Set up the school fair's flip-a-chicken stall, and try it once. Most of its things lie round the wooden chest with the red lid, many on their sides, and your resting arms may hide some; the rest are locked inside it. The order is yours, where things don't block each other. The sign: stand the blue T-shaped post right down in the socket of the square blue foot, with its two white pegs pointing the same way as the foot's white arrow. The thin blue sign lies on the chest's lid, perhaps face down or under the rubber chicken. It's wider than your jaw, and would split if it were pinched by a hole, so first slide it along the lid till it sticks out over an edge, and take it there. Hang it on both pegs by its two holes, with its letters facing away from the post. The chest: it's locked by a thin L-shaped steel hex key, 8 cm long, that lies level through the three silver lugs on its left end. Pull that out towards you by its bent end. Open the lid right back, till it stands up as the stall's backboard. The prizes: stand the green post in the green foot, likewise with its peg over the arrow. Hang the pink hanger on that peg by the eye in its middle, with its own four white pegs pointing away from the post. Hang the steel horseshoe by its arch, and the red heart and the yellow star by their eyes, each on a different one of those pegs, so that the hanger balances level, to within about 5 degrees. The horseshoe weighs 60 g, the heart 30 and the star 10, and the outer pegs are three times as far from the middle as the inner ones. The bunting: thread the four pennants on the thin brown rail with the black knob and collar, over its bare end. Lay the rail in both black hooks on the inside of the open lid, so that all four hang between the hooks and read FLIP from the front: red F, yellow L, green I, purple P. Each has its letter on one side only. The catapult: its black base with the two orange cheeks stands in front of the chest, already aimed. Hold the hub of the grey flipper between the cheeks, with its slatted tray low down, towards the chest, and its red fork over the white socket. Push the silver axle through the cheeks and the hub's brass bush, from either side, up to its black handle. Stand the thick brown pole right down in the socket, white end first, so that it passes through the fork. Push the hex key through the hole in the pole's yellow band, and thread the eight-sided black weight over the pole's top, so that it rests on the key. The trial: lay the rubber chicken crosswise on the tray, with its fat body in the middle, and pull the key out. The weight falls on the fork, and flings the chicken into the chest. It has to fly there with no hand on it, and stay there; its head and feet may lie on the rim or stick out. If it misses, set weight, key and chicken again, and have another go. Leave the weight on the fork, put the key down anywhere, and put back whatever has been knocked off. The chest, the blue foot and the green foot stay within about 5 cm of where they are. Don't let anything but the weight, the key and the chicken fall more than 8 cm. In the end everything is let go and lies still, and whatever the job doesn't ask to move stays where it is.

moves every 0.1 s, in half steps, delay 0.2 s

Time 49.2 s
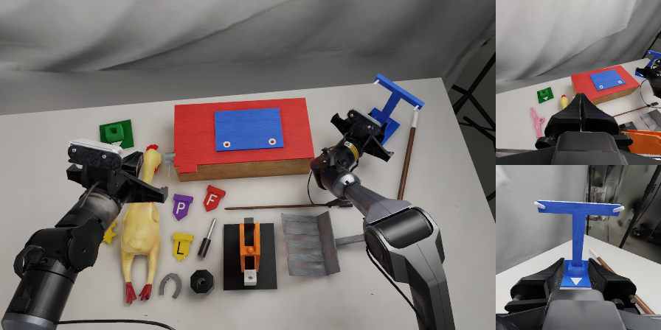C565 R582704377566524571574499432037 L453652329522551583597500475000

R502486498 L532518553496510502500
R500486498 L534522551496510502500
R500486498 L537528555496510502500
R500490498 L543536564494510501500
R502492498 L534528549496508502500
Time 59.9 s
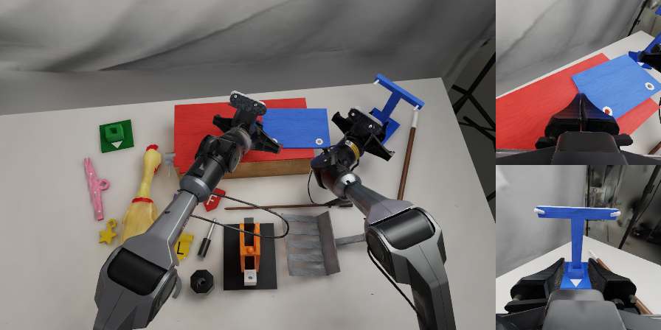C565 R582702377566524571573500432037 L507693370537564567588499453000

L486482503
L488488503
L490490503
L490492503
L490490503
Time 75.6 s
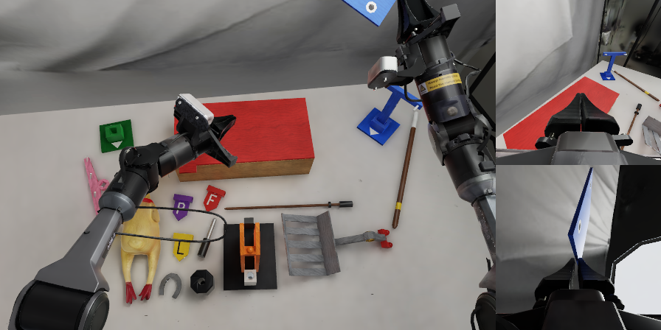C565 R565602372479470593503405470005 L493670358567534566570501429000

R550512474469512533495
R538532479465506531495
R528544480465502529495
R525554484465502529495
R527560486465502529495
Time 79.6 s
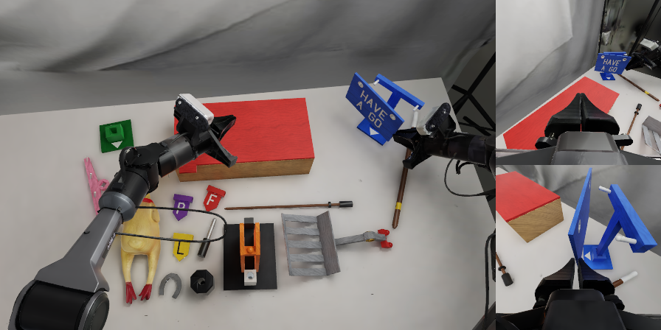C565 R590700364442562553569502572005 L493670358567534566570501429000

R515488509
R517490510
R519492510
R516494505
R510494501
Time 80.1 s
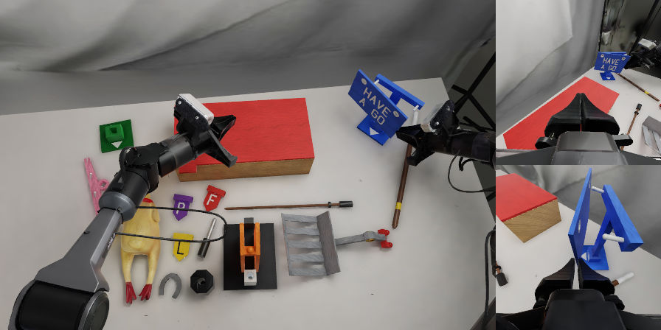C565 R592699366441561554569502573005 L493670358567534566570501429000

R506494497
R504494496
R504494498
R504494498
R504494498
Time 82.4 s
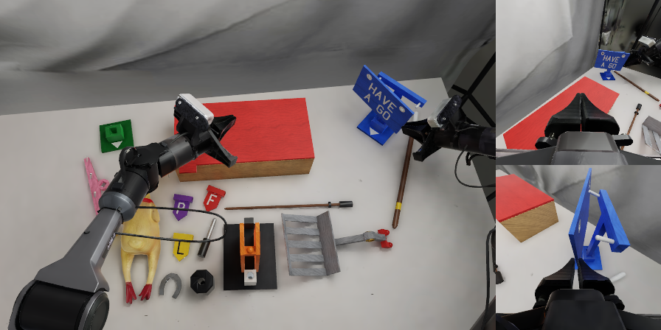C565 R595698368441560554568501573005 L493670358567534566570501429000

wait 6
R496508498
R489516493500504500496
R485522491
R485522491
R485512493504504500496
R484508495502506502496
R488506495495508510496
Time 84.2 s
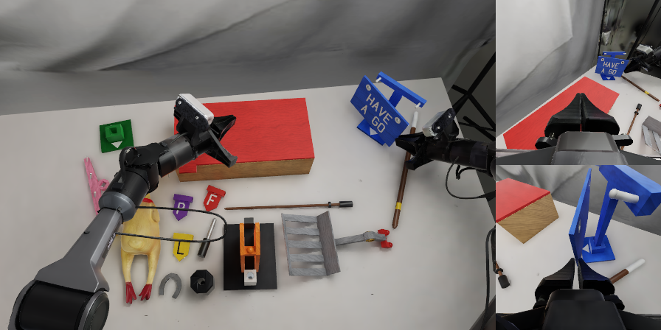C565 R593707364439560552574518565005 L493670358567534566570501429000

R498510496484504519496
R498510498489502513496
R500512502495498508496
R500512504
R498506502
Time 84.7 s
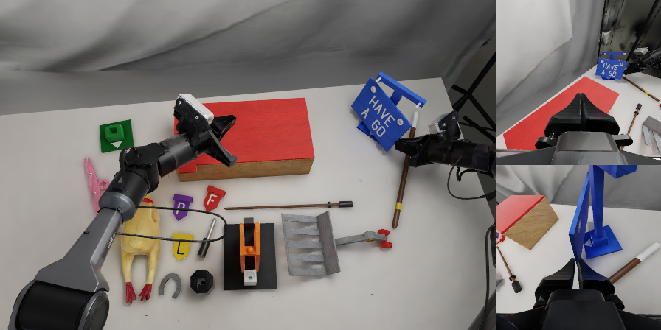C565 R594710363435558549574535557005 L493670358567534566570501429000

R498506502
R500506504
R498504504
hold
hold
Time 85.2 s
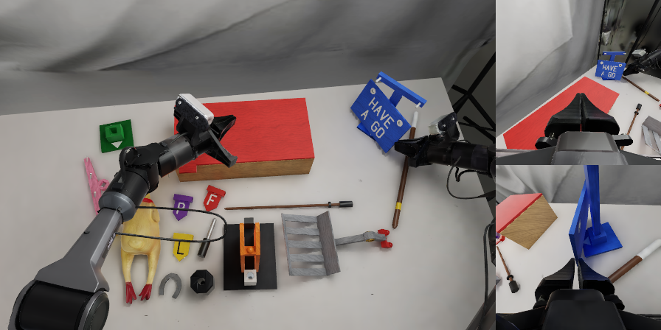C565 R595712364434557548573537557005 L493670358567534566570501429000

hold
hold
hold
hold
hold
hold
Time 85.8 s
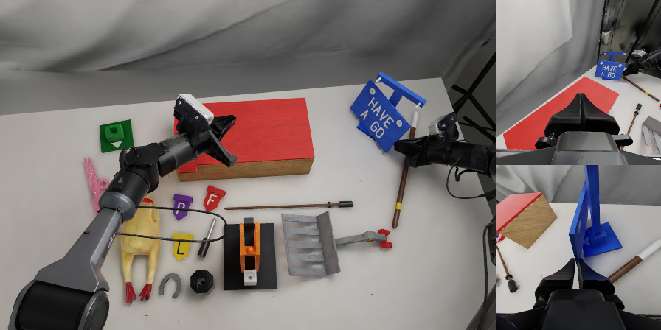C565 R595712364434557548573536558005 L493670358567534566570501429000

hold
R498502500
R498506500
R498506500
R498504500
R498502500500502500530
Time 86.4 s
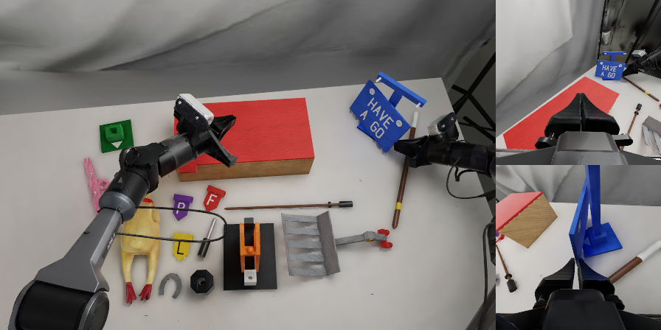C565 R595713364434557548573535559005 L493670358567534566570501429000

R498500500500502500530
R498502500500502500520
hold
hold
hold
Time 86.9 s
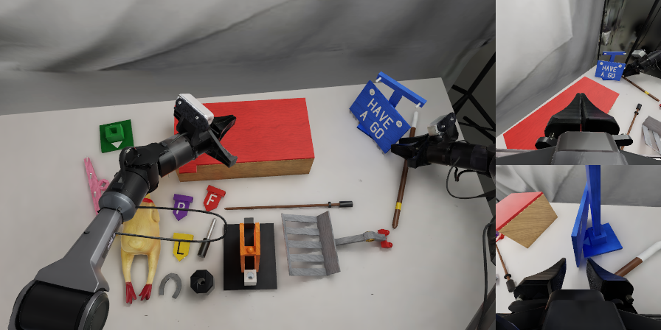C565 R594712364433557549573535559033 L493670358567534566570501429000

R500504498
R494506503500508498500
R491510511504512496500
R491512515506518495500
R488510519508518495500
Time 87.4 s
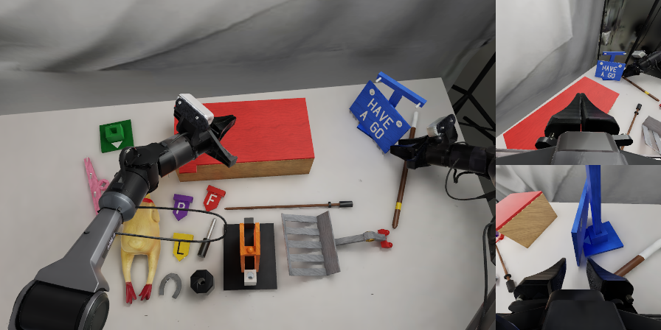C565 R594714364435557550574535557033 L493670358567534566570501429000

R493506515506514495500
R495504514506512495500
R495504512506512495500
R495504512506514495500
R495506512506514495500
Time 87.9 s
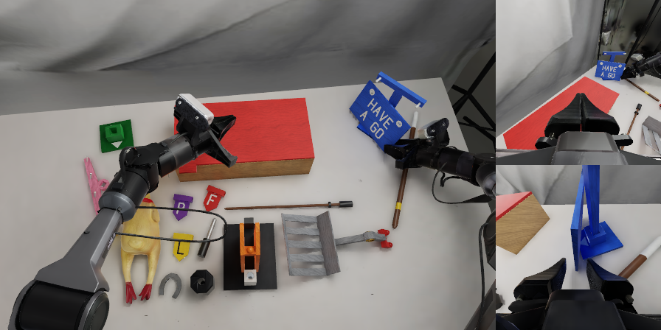C565 R592717366441556558580531551033 L493670358567534566570501429000

R493506513506514497500
R495502510504510496500
R499498506502506496500
R502496504
R502496502
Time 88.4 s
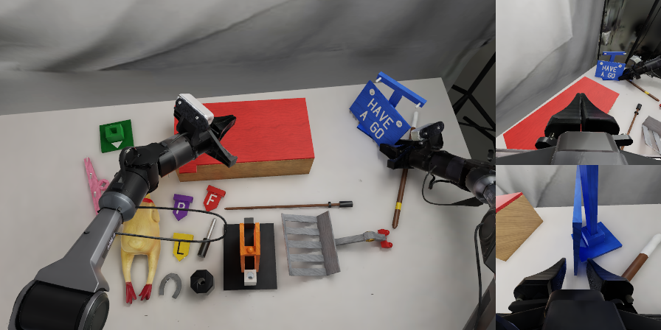C565 R591719368447555564584528546033 L493670358567534566570501429000

R500496502
R500496502
R502496500
R502496500
R500496500
R500496500
R500496502
R502494502
R502494502
R502496502500500498467
R500496502500500498467
R500494502502500498482
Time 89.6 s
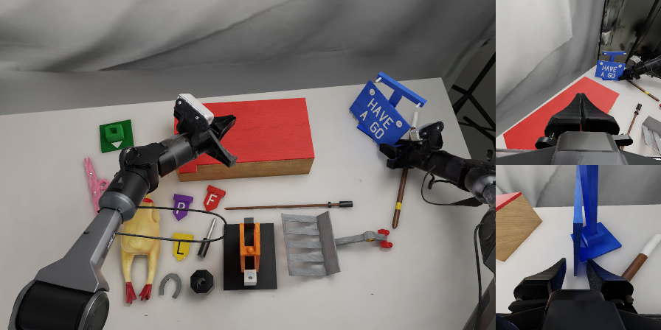C565 R591719368447555564585528545018 L493670358567534566570501429000

R502496502500502498495
R502496502500500498495
R500496502500502500495
R493490493
R485486485500500500495
R491478483505492494495
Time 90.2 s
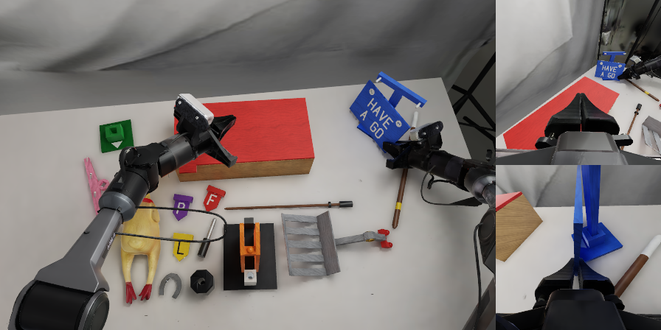C565 R590718368447555564585528545005 L493670358567534566570501429000

R499470488509484491495
R506462495513474485495
R512458497516466481495
R522452502518462479495
R524454502518462479495
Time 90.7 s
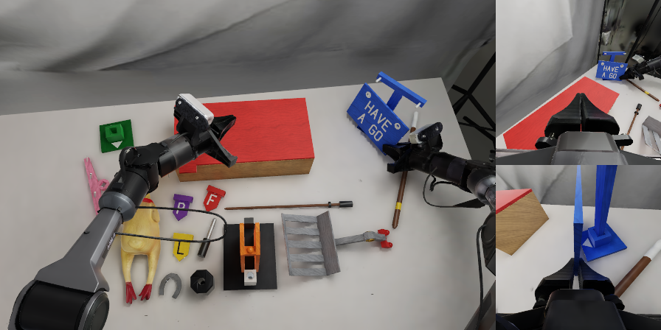C565 R590715365444556561580521555005 L493670358567534566570501429000

R520452500514468483495
R514454497509474487495
R510456497503484492495
R508458501500492496495
R510470505
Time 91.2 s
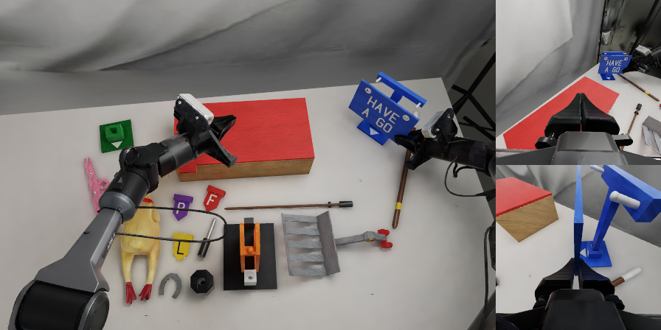C565 R594705366438557554568506573005 L493670358567534566570501429000

R513478509
R515484509
R511492507
R508500503
R504502498
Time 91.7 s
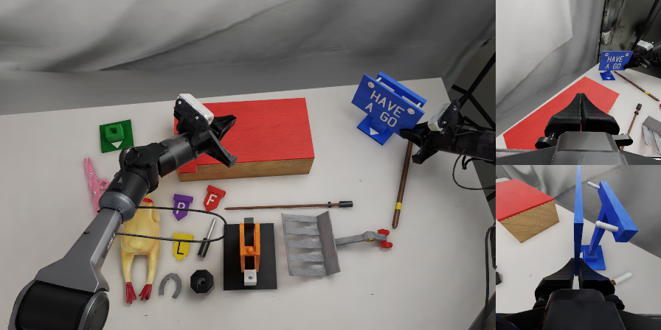C565 R595701368438557554568504574005 L493670358567534566570501429000

hold
hold
R504500498
hold
hold
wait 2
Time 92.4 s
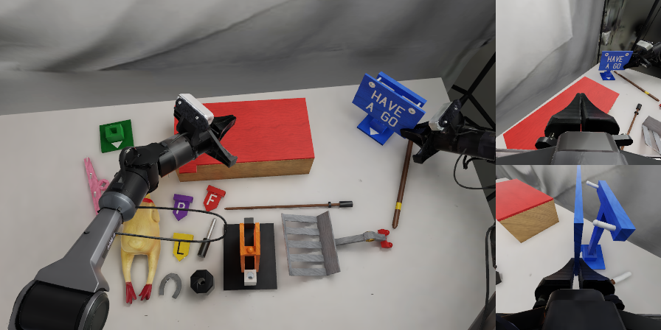C565 R596701368438557553568505574005 L493670358567534566570501429000

R506502503498502502495
R508504505
R508504505496502502495
R508504505
R506502503
hold
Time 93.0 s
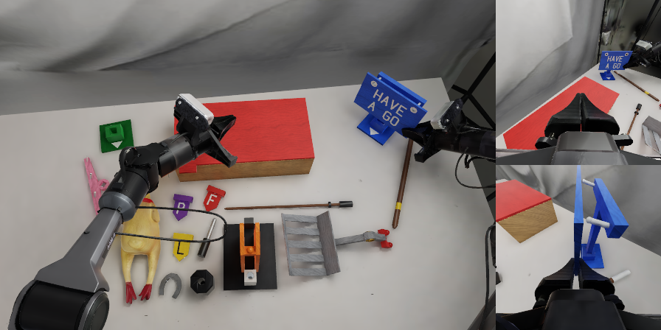C565 R597702369438557553568507573005 L493670358567534566570501429000

hold
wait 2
R502500504
R503500506
R505500506502500498495
R505502506
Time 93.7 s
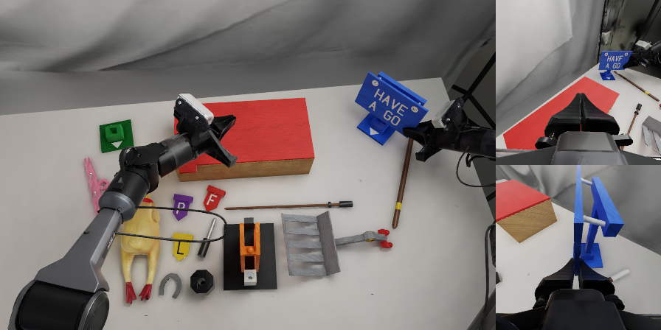C565 R598702369438558553568507573005 L493670358567534566570501429000

R507502507
R507502509
R507502509
R507504509
R507504509
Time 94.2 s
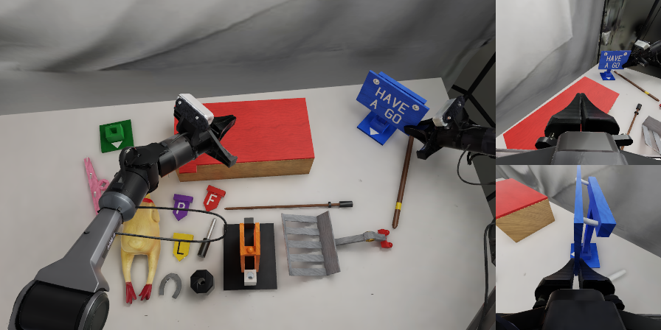C565 R599702371438558553568506573005 L493670358567534566570501429000

R509504507
R506502505
R504500502
hold
hold
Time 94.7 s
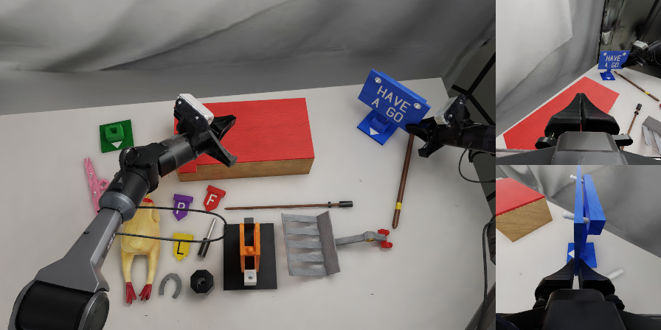C565 R600703372438558553568506573005 L493670358567534566570501429000

hold
hold
R500500500500500500522 L503514486490502501514
R500500500500500500522 L504526474480502502512
R513488487500500500515 L501544460467500505508
R528474474 L496556451459498509500
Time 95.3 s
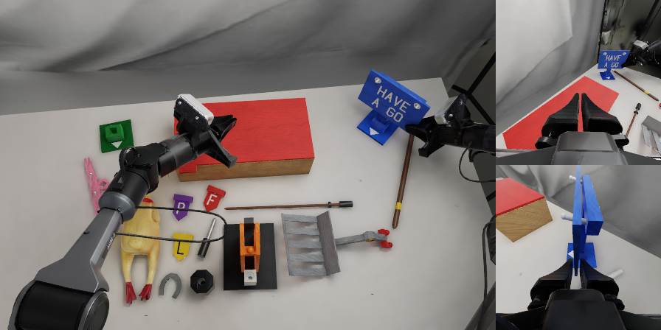C565 R600703372438557553568506573024 L493672357566537565571498429012

R538468459490508497506 L489560447457494510500
R541466449483514492506 L487560447457492512500
R526476450473522490500 L478558448459486514500
R514486453469526489500 L470556451460484517500
R508494459467532489500 L462550457462478519500
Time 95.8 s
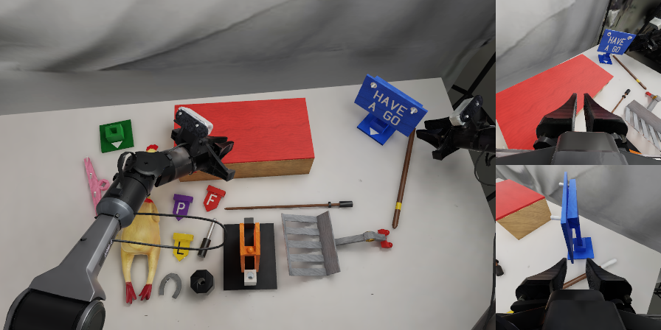C565 R607698365442563552573510568030 L490682347560558555575483436012

R503498464469536487500 L455546460466476521500
R497498468471538485500 L449542463470470521500
R491498469473538486500 L444538469474468522500
R487498469475538486500 L440530475480466522500
R484498471477540486500 L438524479484464523500
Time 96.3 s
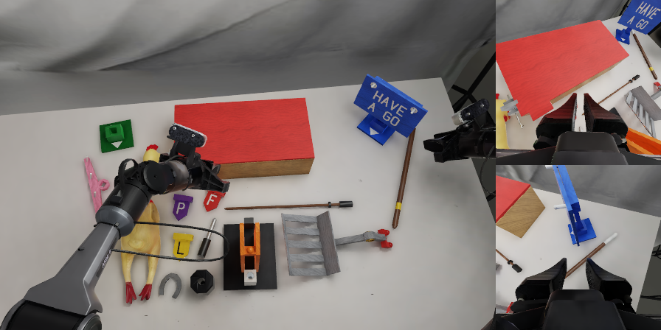C565 R607696356459578546587519546030 L480691338543577547587479455012

R480500472481542486500 L435516482490462521500
R478500472483544486500 L433510488494460522500
R474502474487546487500 L432502494498458520500
R472504474489546487500 L432494498504458520500
R470510471493546487500 L433496506509460517500
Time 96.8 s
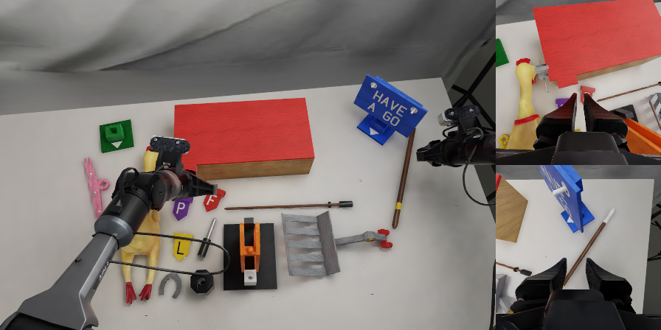C565 R602697349478589540597517516030 L467695334517586548598490483012

R471514469495546486500 L437500513511462515500
R471524465497546484500 L452514520509476511500
R473530464499544484500 L470522523508486505500
R484520477503530488500 L486522521506498503500
R493520483505520490500 L493518513
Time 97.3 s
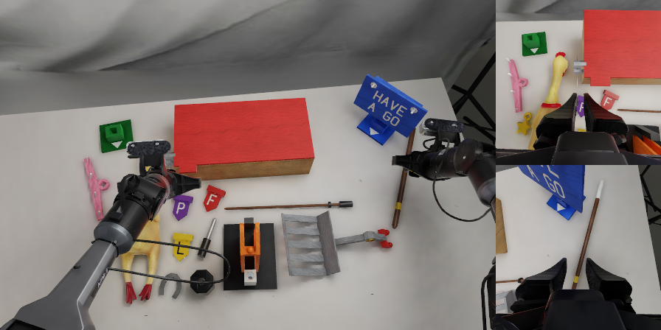C565 R596702341500594535598507482030 L456695335498585553600499506012

R499522486505514490500 L497510510
R501526486505514490500 L499506508
R499522488507512493500 L499506508
R497516494506506495500 L499506508
R498512500506502497500 L499506508
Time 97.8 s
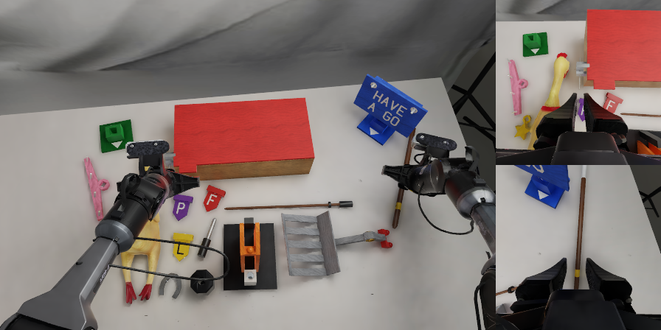C565 R596708336511594533595500468030 L455697336498585553600499506012

R501510506506500497500 L499506506
R503512508506498499500 L499504506
R503514508 L500502504
R503520506502498498500
R504520504
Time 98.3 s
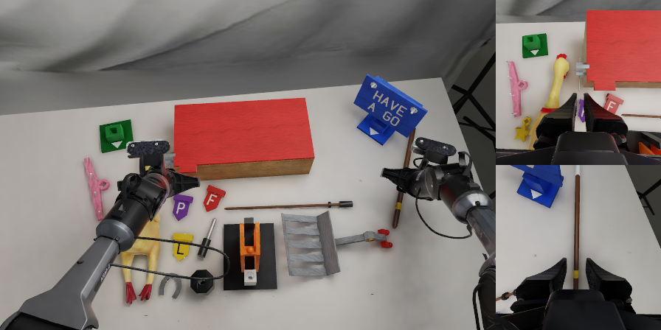C565 R596709336513593535594500465030 L455697337497584554600499506012

R504516502
R502510502
R500508502
R500508502
R500508502
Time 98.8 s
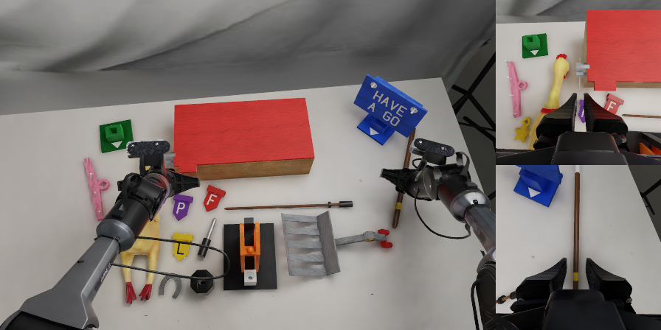C565 R597711336513593534594500465030 L455698337497584554600500506012

R500508502
R500508502
R500506502
R500506502
hold
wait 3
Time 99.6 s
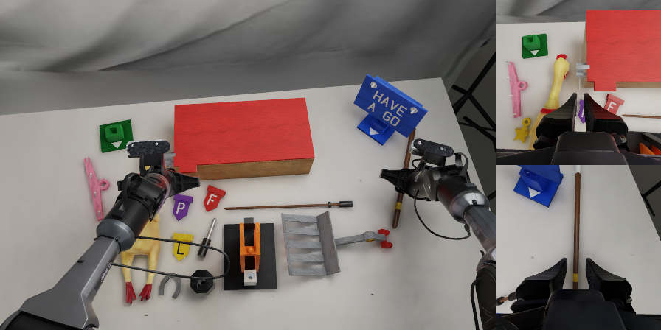C565 R597712337513593535594499466030 L455698337497584554600500506012

R502520504
R503538510
R505550514
R505552514
R505542512
R505534510
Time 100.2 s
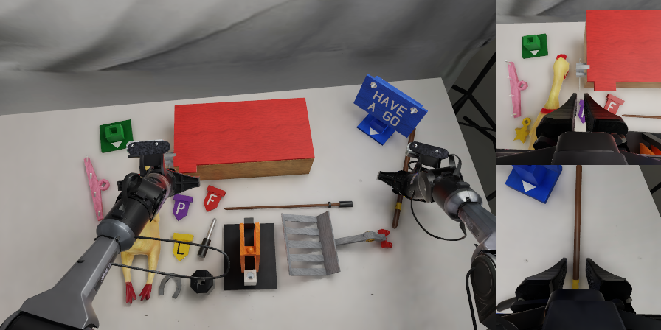C565 R597719338513593535594499466030 L455698337497584554600500506012

R503520508
R501508506
hold
R500496504
R502496504504502500469
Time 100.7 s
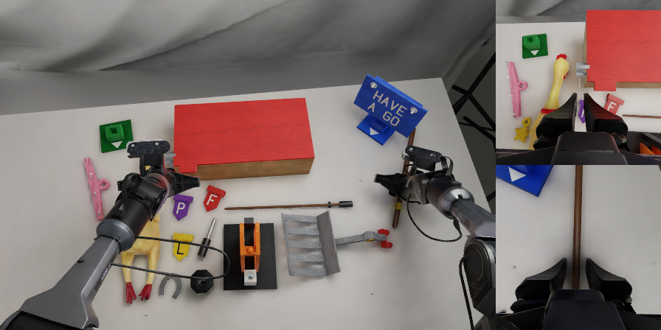C565 R598724339513593535594499466030 L455698337497584554600500506012

R502496502502502500469
R500498502502500500484
R500498500502500500489
R500498500500500500489
R500498500500500500489
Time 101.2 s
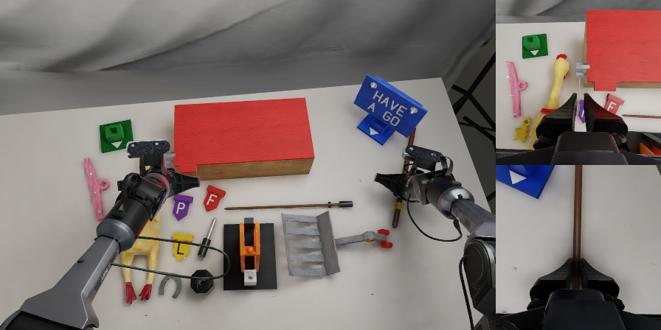C565 R598724339514593535594499466011 L455698337497584554600500506012

R500472500
R500446500
R516422497499496494490
R530402499497492490490
R556400497492482479490
R573404490488476473490
R559388495497470470490
R538368503507468468490
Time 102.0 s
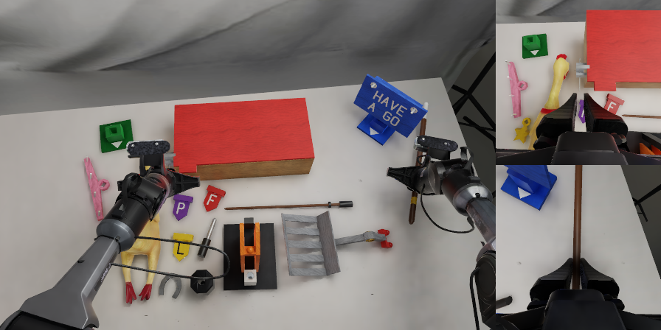C565 R605710339519593532596490473011 L455698337497584554600500506012

R509350515521466472490
R488342519528466474490
R477342514530466475490
R469344509532466475490
R464346503530466475490
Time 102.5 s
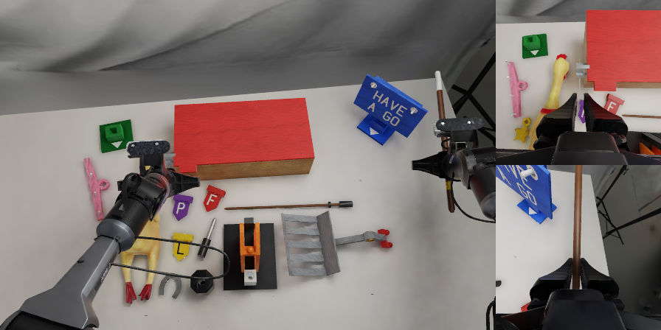C565 R609684341527584547596474492011 L455698337497584554600500506012

R462348499530466473490
R456350494532466473490
R455354488531466471490
R451358484531466471490
R449360484533466471490
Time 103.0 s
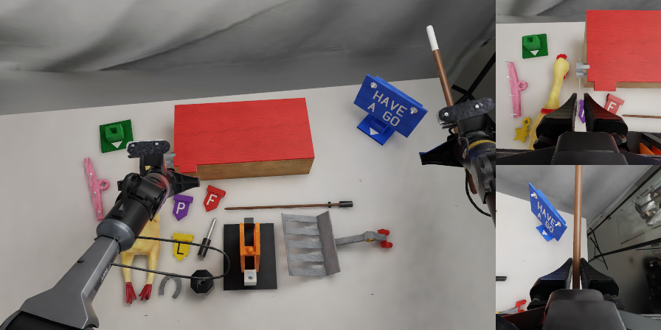C565 R602658340527569568590458507011 L455698337497584554600500506012

R446364479533466471490
R444368475533466469490
R440374473531466469490
R438378469531466469490
R437386466529466468490
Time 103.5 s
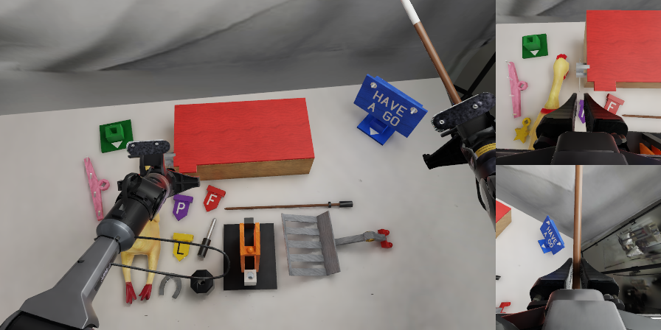C565 R592636337521551584576438518011 L455698337497584554600500506012

R435392464529466468490
R435400464527466466490
R433406464527466466490
R431416464525466466490
R429422464525466466490
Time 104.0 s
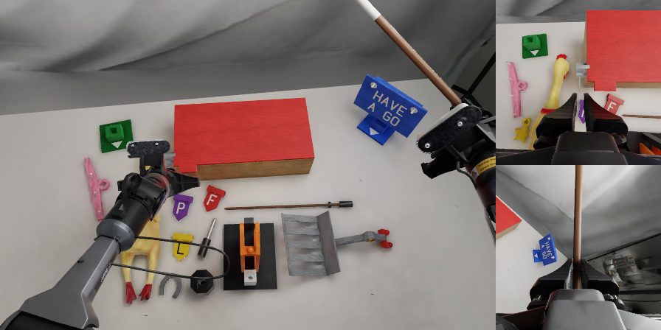C565 R579620331509535593555420524011 L455698337497584554600500506012

R429430464523466466490
R427436464523466466490
R427444464523466466490
R427450464521468466490
R427462464519468466490
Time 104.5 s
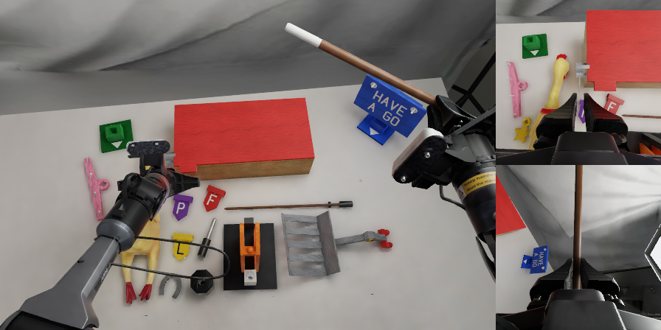C565 R564611326493524597527407525011 L455698337497584554600500506012

R427472466517468463490
R427480466517468463490
R425488465515470463490
R425496465515470463490
R427500466515470463490
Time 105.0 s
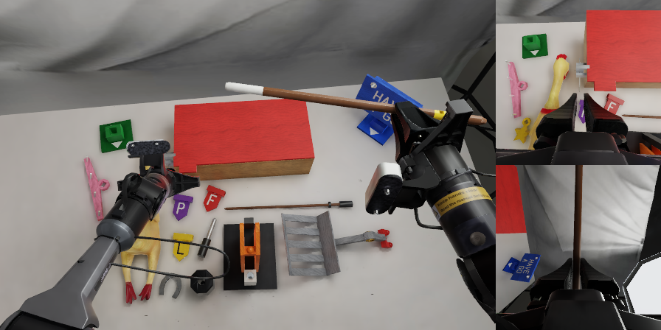C565 R549608321477520595496402519011 L455698337497584554600500506012

R431508466513472461490
R429512466513472461490
R431518466513472461490
R433526466512474459490
R435532466512476457490
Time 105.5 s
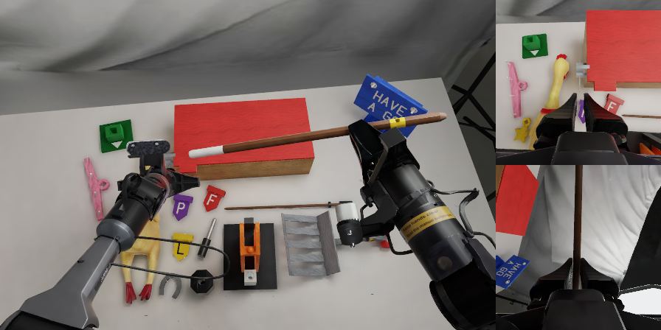C565 R534611314463520591467406507011 L455698337497584554600500506012

R437534466512476457490
R445536465512478457490
R447538465512478457490
R451540464514480457490
R455542464516480457490
